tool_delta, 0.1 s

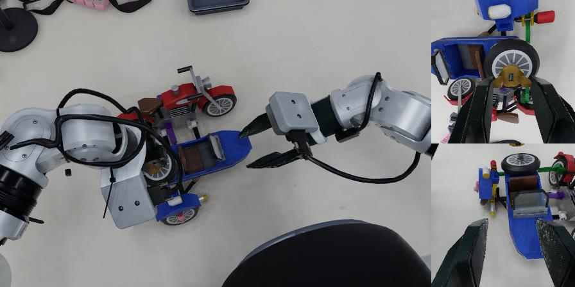R 49 563 197, -84 50 -22, -25 0 97, 42. L -91 561 175, 22 97 10, -95 24 -21, 31. Camera 684, 0 94 34, 100 0 0

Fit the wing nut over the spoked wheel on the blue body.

R500500500500500500501 L494503504502498493489
